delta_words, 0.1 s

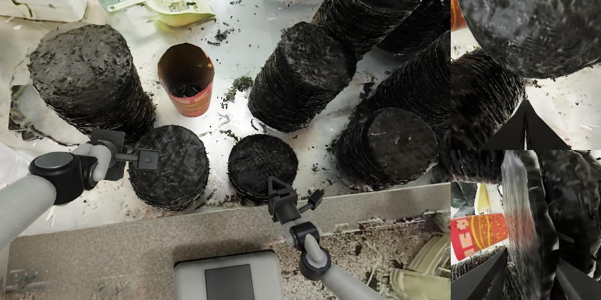R 177 787 157, -26 47 84, 14 88 -45, 39. L -211 644 195, 4 95 30, -10 30 -95, 0. Camera 858, 5 95 31, 100 -6 0

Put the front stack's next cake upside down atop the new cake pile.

R right 1 down 5 near 6 tipnear 7 tipright 2 open 1 L right 0 tipaway 0 open 1
